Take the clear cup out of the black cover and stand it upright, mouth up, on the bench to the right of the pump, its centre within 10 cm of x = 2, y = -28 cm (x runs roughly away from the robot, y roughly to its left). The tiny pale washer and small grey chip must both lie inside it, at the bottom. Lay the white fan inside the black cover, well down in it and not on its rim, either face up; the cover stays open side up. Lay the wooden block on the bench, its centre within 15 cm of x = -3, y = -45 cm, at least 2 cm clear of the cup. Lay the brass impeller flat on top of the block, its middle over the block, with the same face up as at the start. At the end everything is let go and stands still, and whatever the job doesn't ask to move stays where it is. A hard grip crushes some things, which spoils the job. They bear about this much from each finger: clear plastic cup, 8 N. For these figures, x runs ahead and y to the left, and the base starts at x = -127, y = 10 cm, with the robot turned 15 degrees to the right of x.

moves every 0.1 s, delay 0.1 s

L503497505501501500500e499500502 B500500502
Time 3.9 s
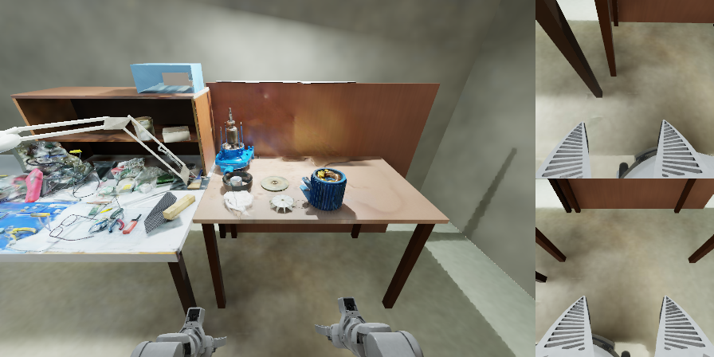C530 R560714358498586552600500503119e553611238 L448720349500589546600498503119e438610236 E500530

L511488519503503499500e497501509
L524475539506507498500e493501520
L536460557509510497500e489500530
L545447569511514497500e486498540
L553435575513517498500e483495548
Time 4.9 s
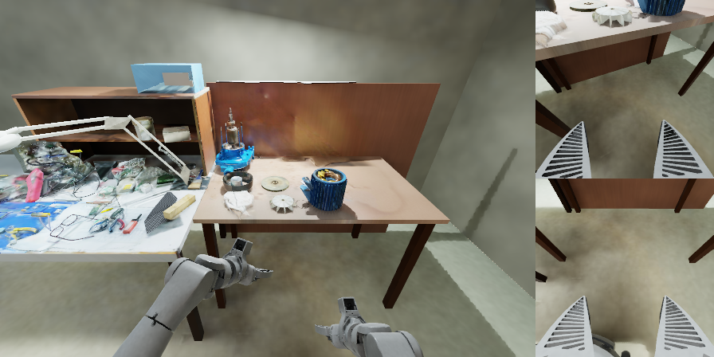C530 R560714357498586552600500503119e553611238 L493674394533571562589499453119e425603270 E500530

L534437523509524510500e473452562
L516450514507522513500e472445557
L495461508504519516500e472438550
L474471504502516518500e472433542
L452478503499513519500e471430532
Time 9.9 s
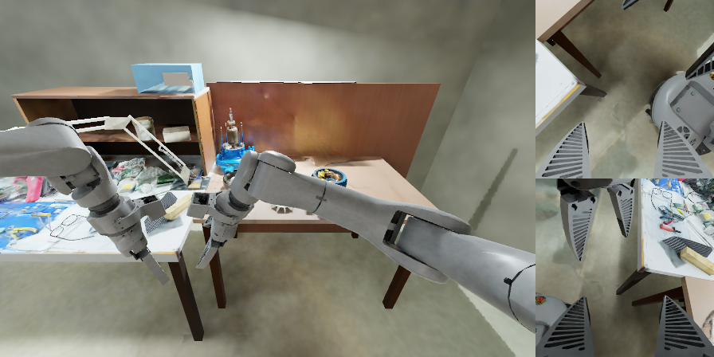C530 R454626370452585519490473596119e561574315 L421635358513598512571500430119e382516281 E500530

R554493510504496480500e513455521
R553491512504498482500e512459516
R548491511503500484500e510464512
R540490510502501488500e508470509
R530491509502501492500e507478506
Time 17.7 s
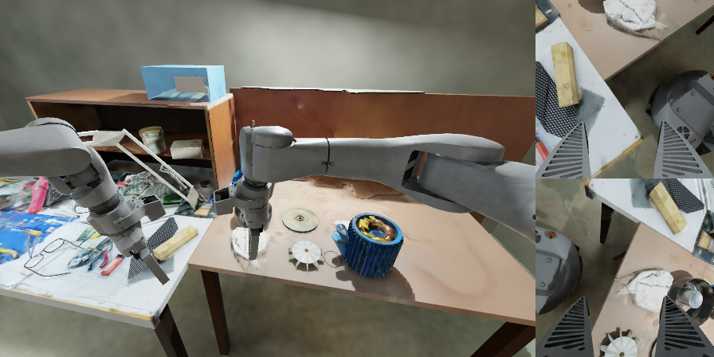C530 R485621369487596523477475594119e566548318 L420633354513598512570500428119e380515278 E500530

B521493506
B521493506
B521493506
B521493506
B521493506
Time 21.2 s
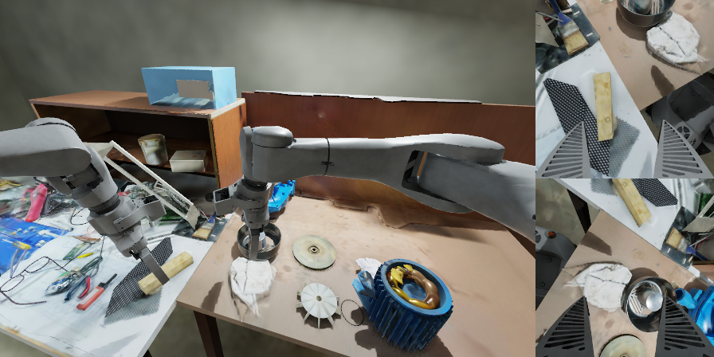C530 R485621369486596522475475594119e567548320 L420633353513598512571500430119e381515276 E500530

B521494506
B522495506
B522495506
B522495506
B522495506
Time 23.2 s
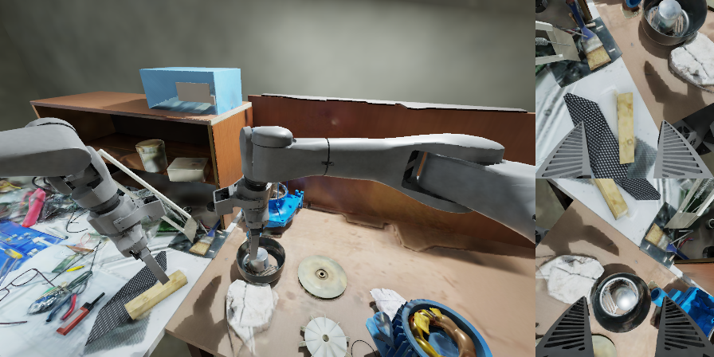C530 R481618366486597522475475593119e564546318 L417631350513598512572500430119e378512272 E500530

B508500501
hold
hold
hold
hold
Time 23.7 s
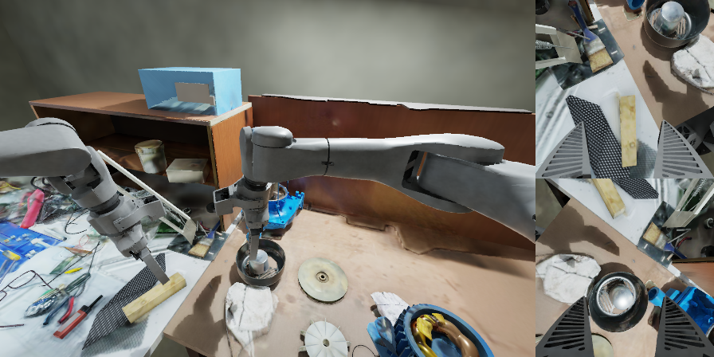C530 R485622368486597522476475594119e567550319 L420635352513598512571500429119e381516276 E500530

hold
R500502501499500500500e498500500
R501508502498502499500e494500500
R502515503495503498500e488501500
R503521505494505497500e483502500
R504525506493506496500e479502500
R504527506492507496500e476502499
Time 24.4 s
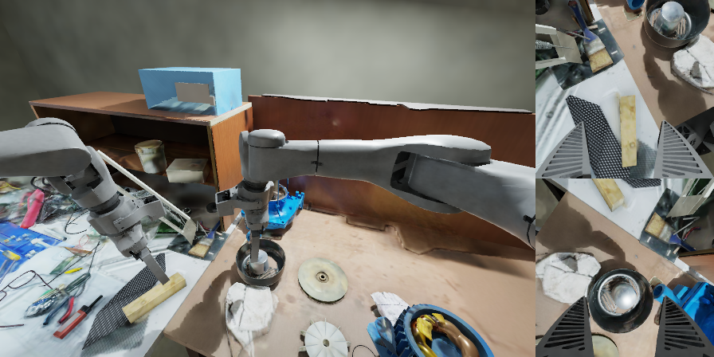C530 R487629370491598516481482597119e563551319 L420635352513598512571500429119e381516276 E500530

R504527508492508497500e474502498
R505525508493509497500e473502497
R505522510494510497500e472502496
R504518510495510498500e473502495
R503514510496509499500e476502495
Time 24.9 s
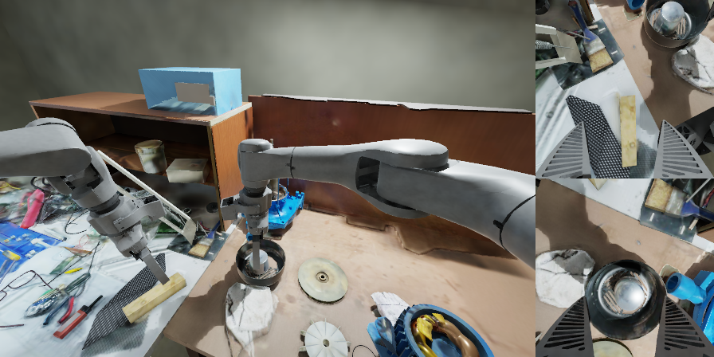C530 R491642374498600504496496600119e551552318 L420635352513598512571500429119e381516276 E500530

R503511509497508500500e479502495
R502507508498506500500e483501495
R501505507499505500500e487501496
R499503504e492501497
R499500502e497500499
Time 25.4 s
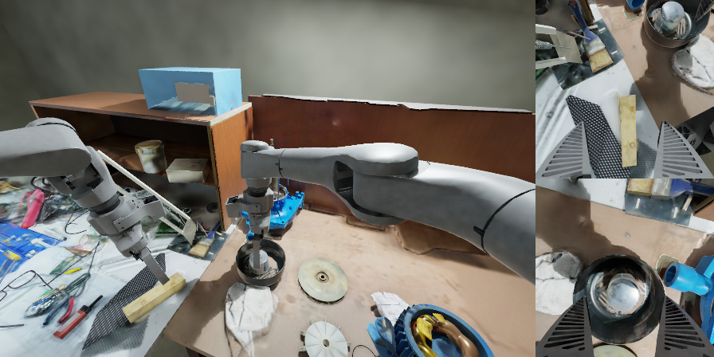C530 R493646377499600500509501600119e542552315 L420635352513598512571500429119e381516276 E500530

hold
hold
hold
hold
R499501500501500500481
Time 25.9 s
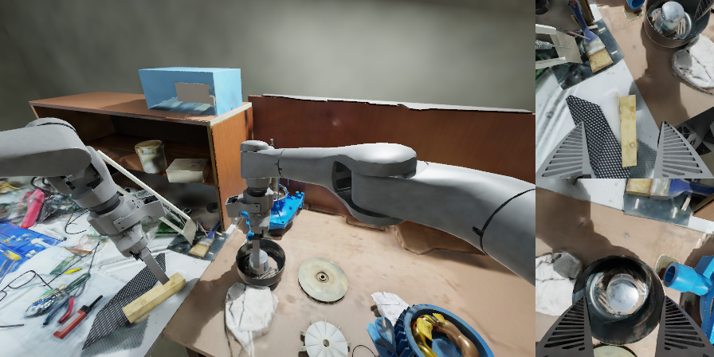C530 R493647377499600500509501600119e541553315 L420635352513598512571500429119e381516276 E500530

R499502498500500500481
R500505497500500500471
R500507496500500500482
R499508497499500500491
R499509498e498498500
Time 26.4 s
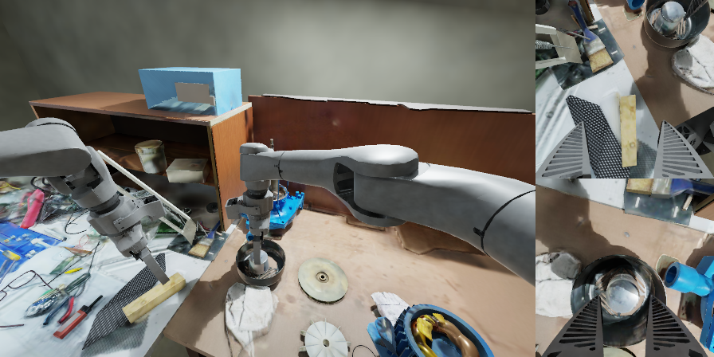C530 R493648377500600501509499600077e542553315 L420635352513598512571500429119e381516276 E500530

R499509497e500497501
R499503503
R499503502
R499505500
R499507498
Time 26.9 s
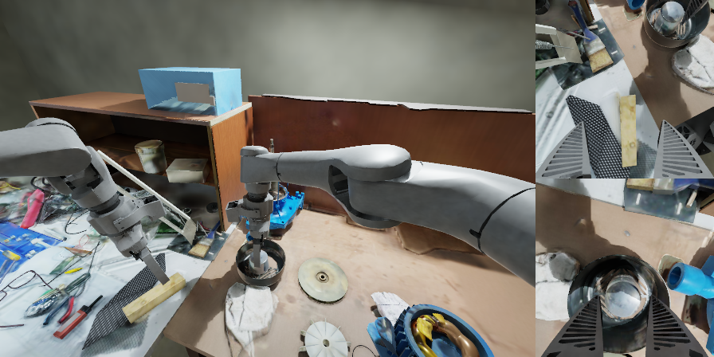C530 R492651377499600500509500600078e541553315 L420635352513598512571500429119e381516276 E500530

R500507498
R501506499
R501505499
R500505499
R500505499
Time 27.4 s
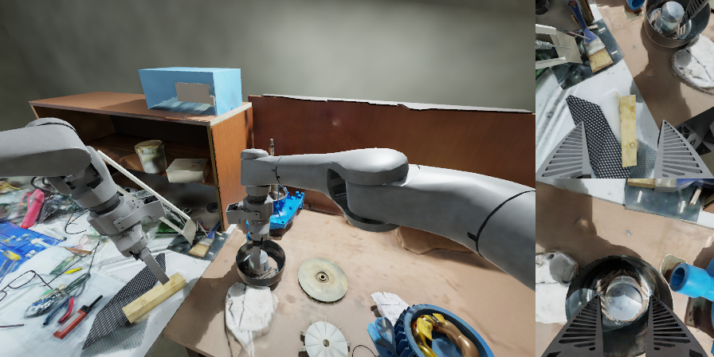C530 R492653377499600500509501600078e540554314 L421635352513598512571500429119e381516276 E500530

R501505500e502498501
R501505500e502498501
R498500503
R499501501
R499503500
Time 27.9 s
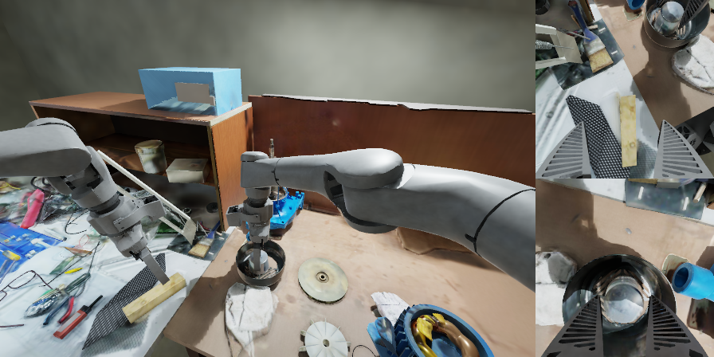C530 R492655377500600500509500600078e539554314 L421635352513598512571500429119e381516276 E500530

R500504499
R500505498
R500505498
R500504499
R500502499
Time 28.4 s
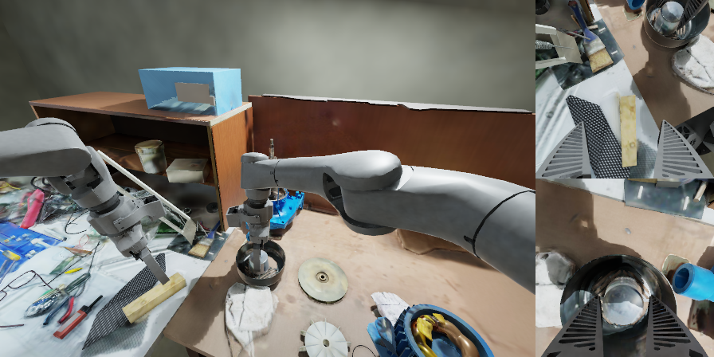C530 R492656377499600500509500600078e539555314 L421635352513598512571500429119e381516276 E500530

R500502499
R500502499
R501502499e504499502
R500501499e504499502
R499497502
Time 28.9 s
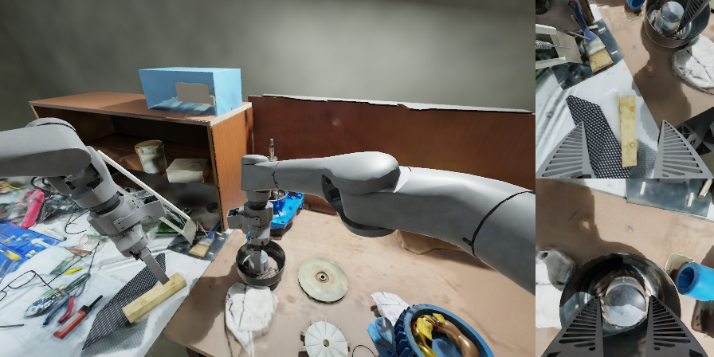C530 R493657376500600499509501600078e539555313 L421635352513598512571500429119e381516276 E500530

R499498501
hold
hold
hold
hold
hold
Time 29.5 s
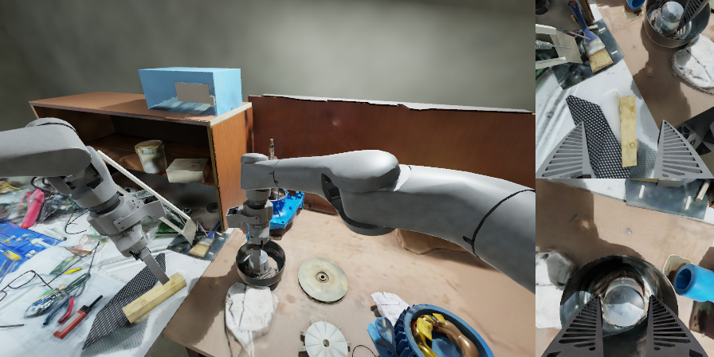C530 R492656377499600499509501600078e539555313 L421635352513598512571500429119e381516276 E500530

hold
R500500500500500500489
R500500500500500500489
R500500500500500500495
hold
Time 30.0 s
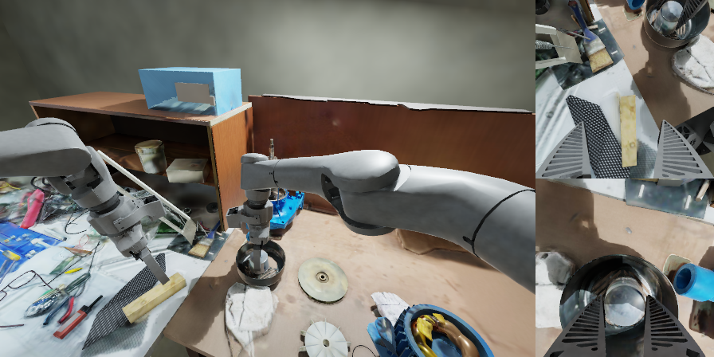C530 R492657377500600499509501600068e539555313 L421635352513598512571500429119e381516276 E500530

hold
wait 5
R500500500500500500508
R500500499500500500508
R500500499500500500505
hold
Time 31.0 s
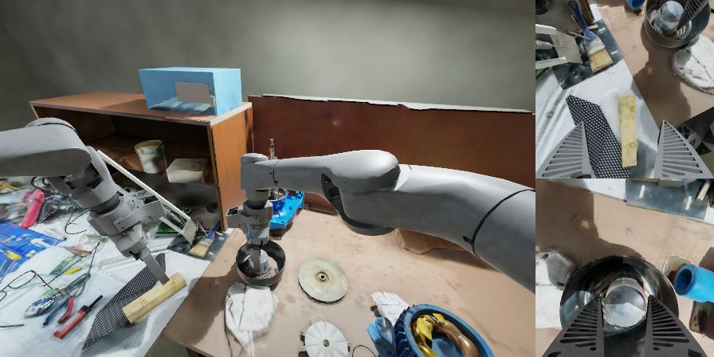C530 R492657377499600499508501600074e539555314 L421635352513598512571500429119e381516276 E500530

hold
hold
R500500500500500500491
R500500500500500500491
R500500500500500500495
hold
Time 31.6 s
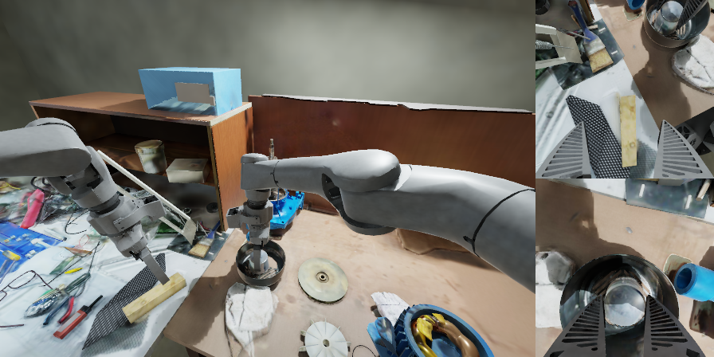C530 R492657377500600500509501600068e539554314 L421635352513598512571500429119e381516276 E500530

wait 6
R500496500
R500492500
R500487500
R499485500
R499483500
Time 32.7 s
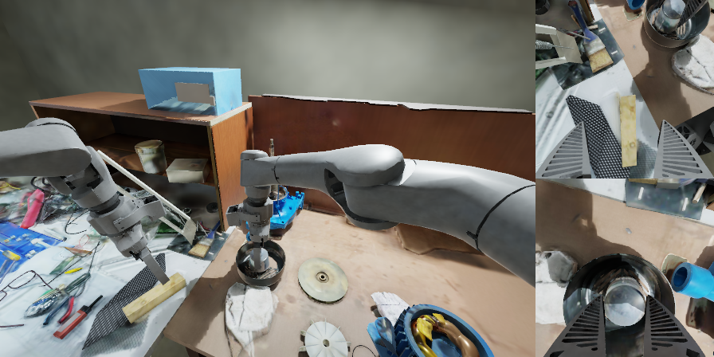C530 R493654377500600500508500600068e540552315 L421635352513598512571500429119e381516276 E500530

R499483499
R499488499
R499488500
R499486499
R499484499
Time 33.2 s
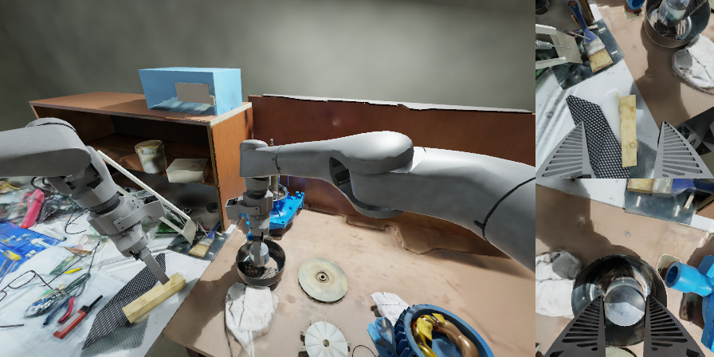C530 R493647377500600500508500600068e542548316 L421635352513598512571500429119e381516276 E500530

R499484499
R499483499
R499486499e505486504
R499486499e505485503
R500484503
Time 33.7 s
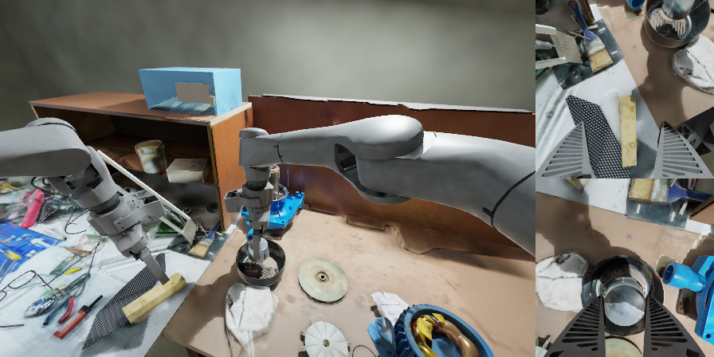C530 R492640376499600499509501600068e543543318 L420635352513598512571500429119e381516276 E500530

R500483502
R501484500
R501484499
R501486499
R501486499
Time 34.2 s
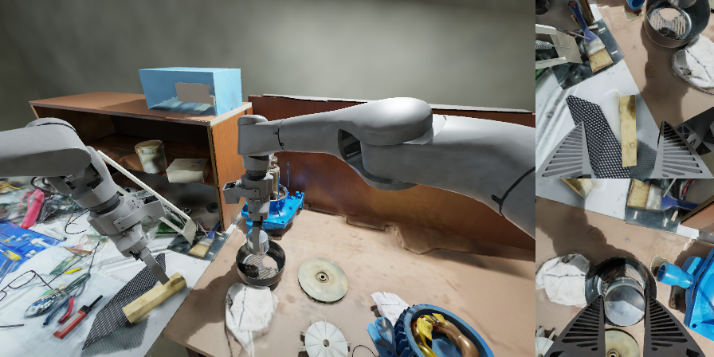C530 R492633377500600500508500600068e544537319 L420635352513598512571500429119e381516276 E500530

R500485499
R500484499
R500484499e503482501
R500489499e502485501
R499492504
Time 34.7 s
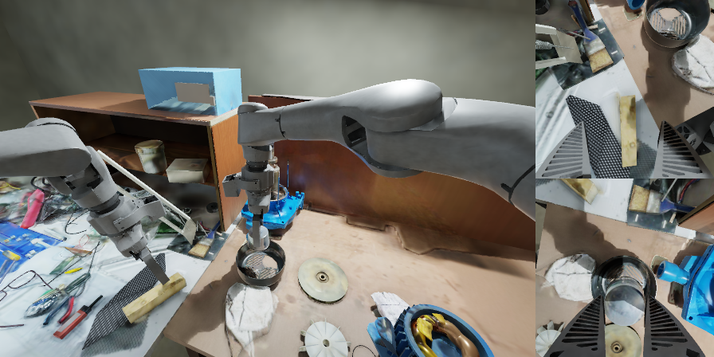C530 R493627376499600499509501600068e545532319 L420635352513598512571500429119e381516276 E500530

R499498502
hold
hold
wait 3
R500501499500500502500e506499501
R501504499498498505500e517501503
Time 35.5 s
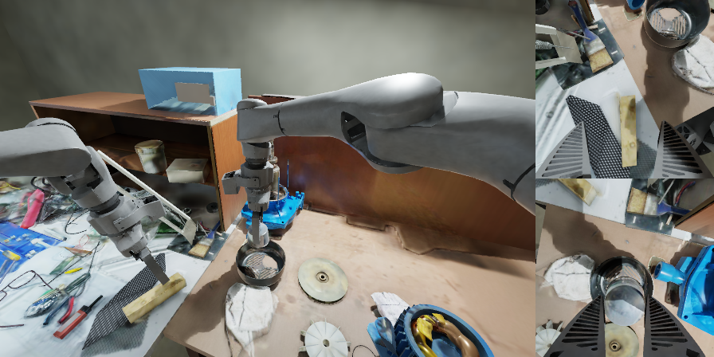C530 R492626377499600500509501600068e546531319 L420635352513598512571500429119e381516276 E500530

R501506500496496511500e529503505
R499508498494495516500e542507505
R499506498494495521500e551510503
R498500498495495524500e558512499
R499492499497496526500e562512494
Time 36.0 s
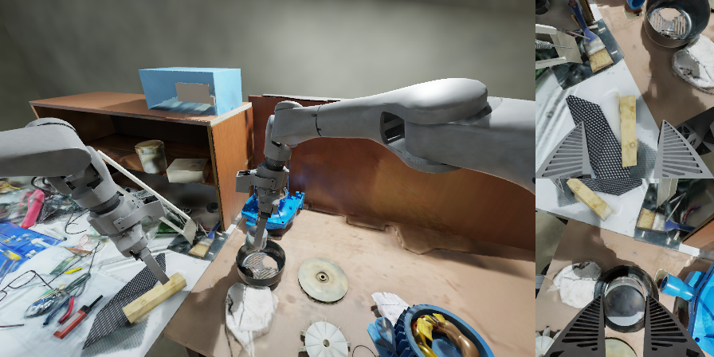C530 R491627376475597491499509600068e562533321 L420635352513598512571500429119e381516276 E500530

R499483500499498527500e561513489
R500476502501500526500e557512485
R503474503503501522500e549511483
R504476504503501517500e537509485
R503484502502501511500e522506490
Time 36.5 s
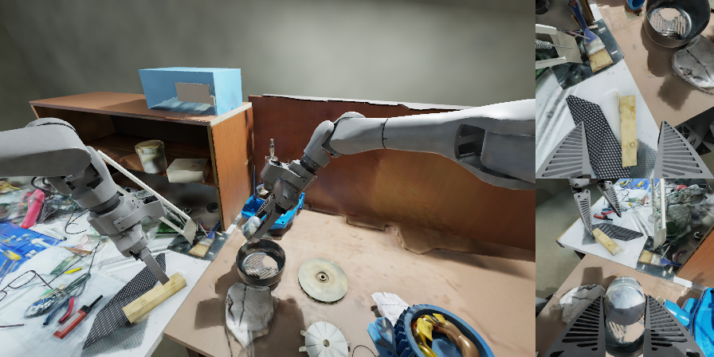C530 R491618376439579490491506599068e587538316 L420635352513598512571500429119e381516276 E500530

R501493501501501505500e510503495
R499497500
R498498500
R498499500
R498499500
hold
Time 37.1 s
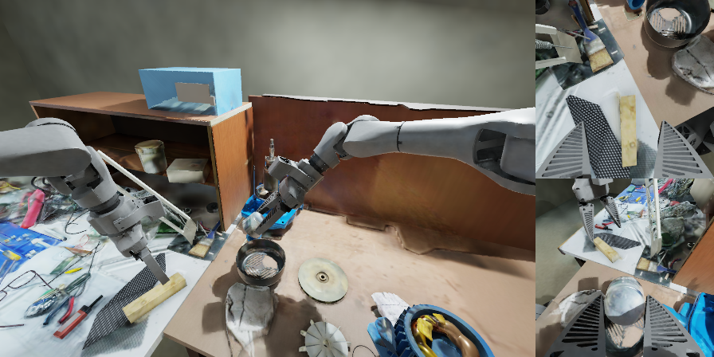C530 R492615377434575491492504600068e593539314 L420635352513598512571500429119e381516276 E500530

hold
hold
R498499498499500503500e503505498
R496496494498501511500e513515491
R497491490498503520500e526526480
R504485490498506527500e537534468
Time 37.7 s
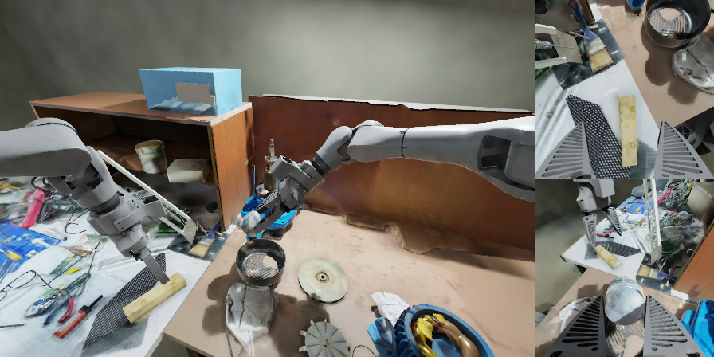C530 R489612375426567491492505600068e596543311 L420635352513598512571500429119e381516276 E500530

R517477495499510531500e542537458
R533471502502514531500e544535449
R548469506504517527500e542528444
R555472507504517522500e535520446
R552478505503515516500e526512456
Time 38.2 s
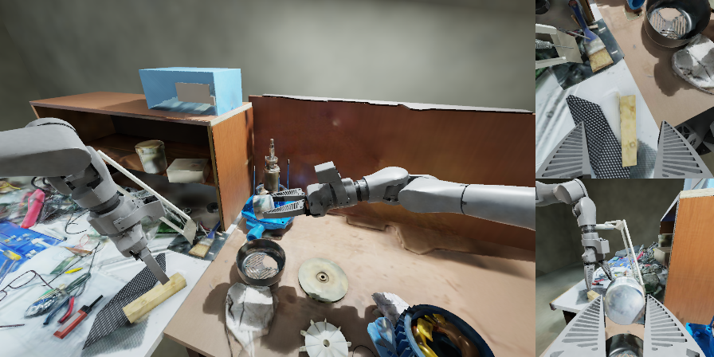C530 R501596376403522510511501599068e614557291 L420635352513598512571500429119e381516276 E500530

R536489503502510510500e516506471
R517498500501504504500e506502487
R504501499
R501503499
R501502499
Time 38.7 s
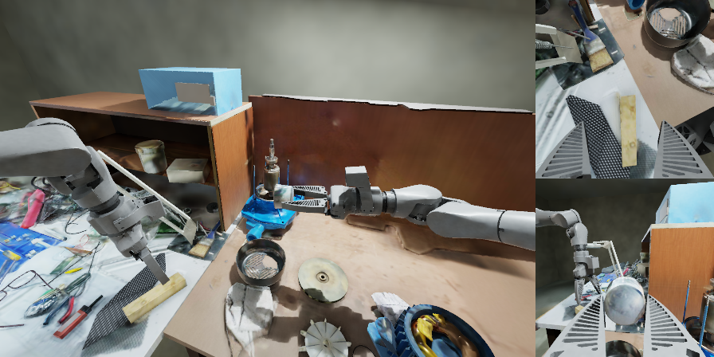C530 R513591377403509522522500597068e621560281 L420635352513598512571500429119e381516276 E500530

R500502498
R500502498
R500502498
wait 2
L506502498499500499500e501501502
L522506492497501494500e502503505
L545512483493501487500e503507508
L568513476490502480500e504511512
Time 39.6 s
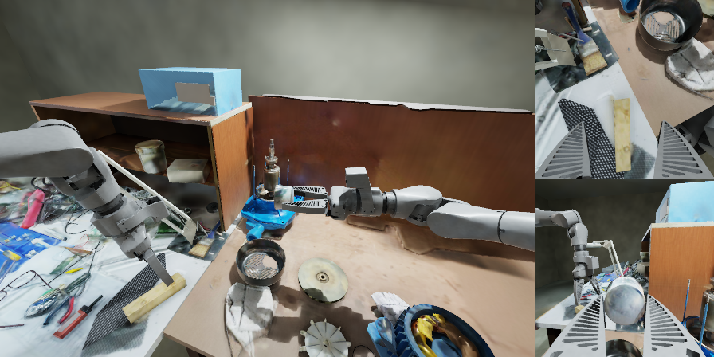C530 R513591377403510522522500597068e621560280 L427636350519598509570493429119e382517277 E500530

L586511471488501475500e505516515
L600502469487500470500e506521516
L608491471486498465500e507525517
L609477477485495462500e508530517
L603461490485492460500e508534515
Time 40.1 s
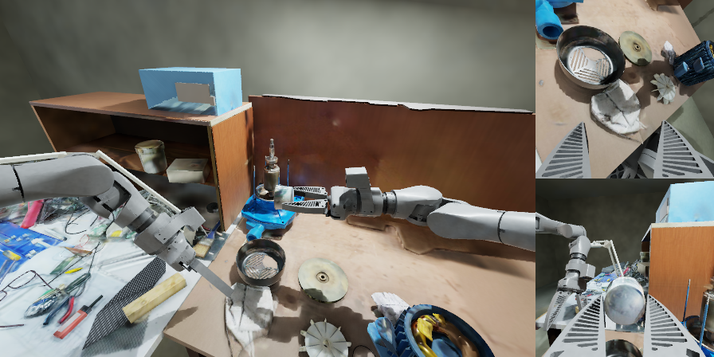C530 R513591377403510522522500597068e621560280 L475633338565575491554446436119e384526284 E500530

L591451503486489459500e509538513
L573447519486485460500e509540509
L552446535487482462500e509541506
L530452546488479465500e509541502
L509463554489478469500e508540498
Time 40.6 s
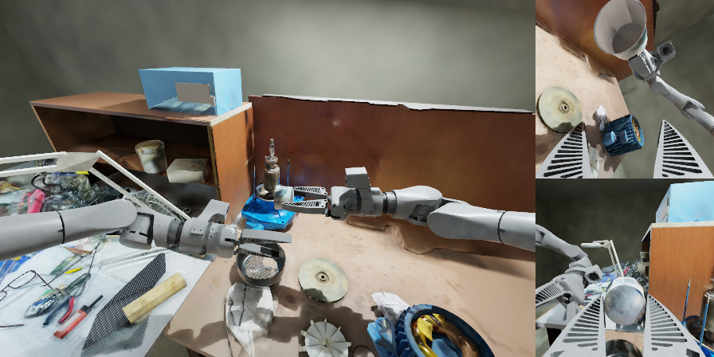C530 R513591377403510522522500597068e621560280 L513604348599513503513409461119e389544289 E500530

L491475556491478473500e508537496
L480488551491479478500e507532494
L476497543493481483500e505526493
L478502533495485488500e504520494
L485504519497491493500e503512496
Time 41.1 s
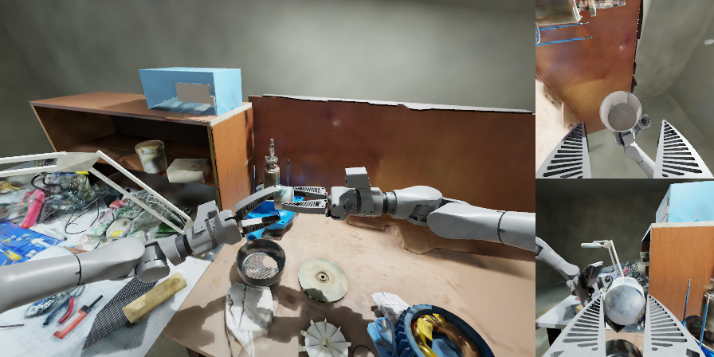C530 R513591377403510522522500597068e621560280 L507592373589476538486405473119e392558287 E500530

L493503507498496497500e501505498
L497501502
hold
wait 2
L503500502500500500484
L505499503500500500484
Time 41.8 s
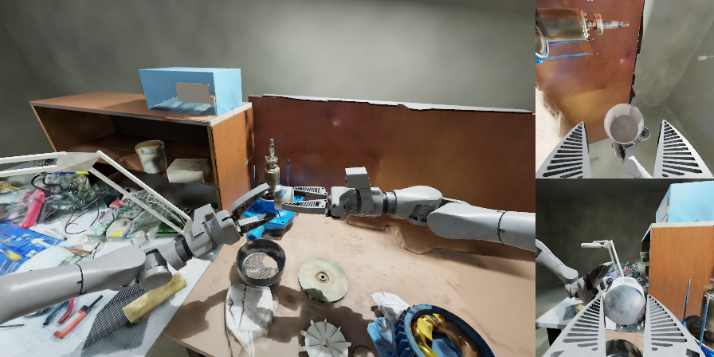C530 R513591377403510522522500597068e621560280 L504593377586473544483405474115e392561287 E500530

L507498504500500500493
L506497505
L505497505
L504497504
L503497504
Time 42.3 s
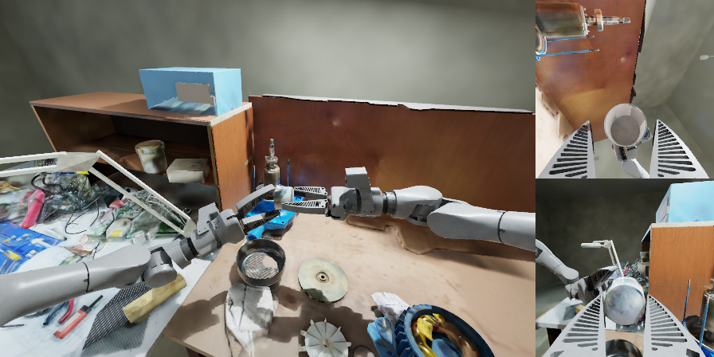C530 R513591377403510522522500597068e621560280 L507593378586473543483405474102e394562288 E500530

L503497504500500500485
L503497504500500500485
L503497503501500500492
L503497502
L503497503
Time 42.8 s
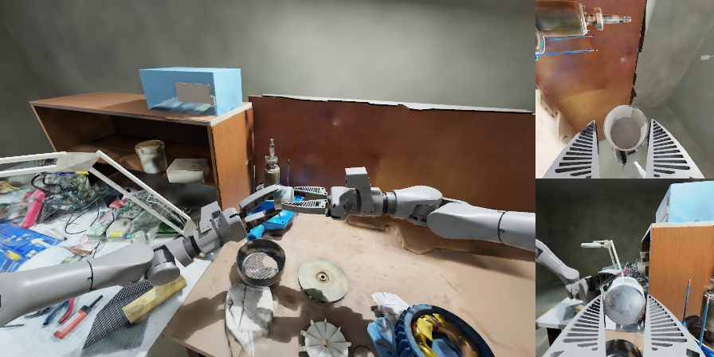C530 R513591377403510522522500597068e621560280 L508592379586473543483405474085e394562289 E500530

L502497503
L502498503
L502498503
L502497503
L502497503
